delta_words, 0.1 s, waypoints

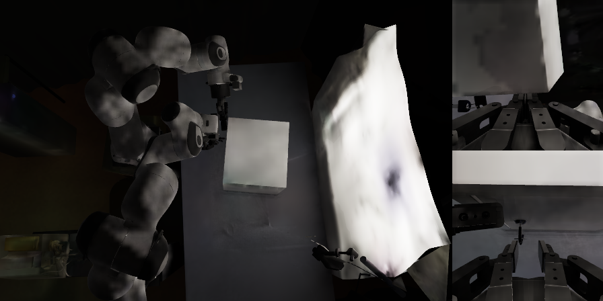R -51 1318 356, 38 92 -1, -6 1 -100, 25. L -13 1281 396, 10 31 -94, -14 -93 -32, 1. Camera 1499, 0 97 23, 100 0 0

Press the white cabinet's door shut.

R left 2 down 9 away 13 tipnear 1 cw 1 tipleft 1 close 1 L right 0 tipaway 1 tipleft 1 close 1
